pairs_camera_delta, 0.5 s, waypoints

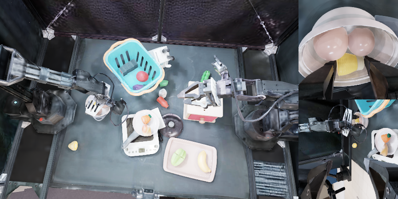R 114 -3 665, -89 8 45, 45 34 82, 55. L -251 19 927, -32 28 91, -36 85 -38, 42. Camera 923, 2 -34 -94

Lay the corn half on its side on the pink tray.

R: position x=+0 y=+0 z=+0 rotation rx=-0.1 ry=+0.1 rz=+0.1 grip=-1 | L: position x=+1 y=-2 z=-8 grip=-42
